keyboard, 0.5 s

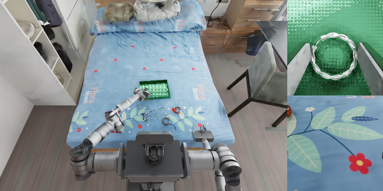R 451 1309 553, 1 38 92, 100 1 -1, 80. L -2 1350 940, 29 81 51, 87 0 -50, 40. Camera 1382, -2 83 56, 100 2 0

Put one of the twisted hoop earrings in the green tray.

L> f4 w1 x11
